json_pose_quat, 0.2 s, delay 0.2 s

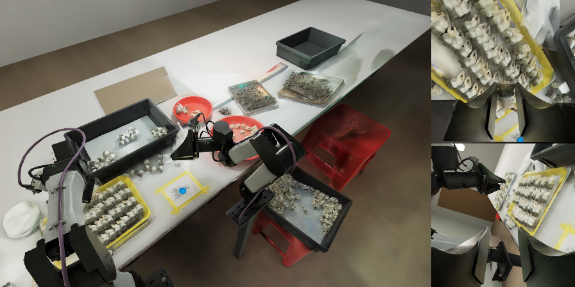R 267 -90 189, 56 82 4, 38 -21 -90, 39. L 342 224 158, 45 31 -84, 78 -60 19, 25. Camera -211 120 837, 50 -42 -76, -65 -76 0
{"right": {"position": [0.267, -0.090, 0.189], "rotation": [0.625, -0.690, 0.053, -0.362], "gripper": 0.039}, "left": {"position": [0.342, 0.224, 0.158], "rotation": [0.035, -0.850, -0.445, -0.281], "gripper": 0.025}}

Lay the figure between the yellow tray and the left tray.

{"right": {"position": [0.257, -0.102, 0.172], "rotation": [0.621, -0.706, 0.079, -0.330], "gripper": 0.040}, "left": {"position": [0.324, 0.277, 0.156], "rotation": [0.030, -0.887, -0.362, -0.285], "gripper": 0.000}}
